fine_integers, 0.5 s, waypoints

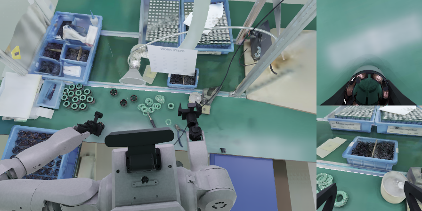R 452 -248 176, 94 0 -33, 1 -100 2, 89. L 400 315 37, 34 -20 -92, -50 -87 0, 45. Camera 39 -44 1306, 35 -2 -94, -9 -100 -1
45181,-24752,17648,25522,234,18133,8938,39953,31472,3663,28760,-7620,5933,4495

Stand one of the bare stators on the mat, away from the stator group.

45188,-24752,17656,25515,234,18143,8938,40026,31164,2971,28610,-7610,6103,3320
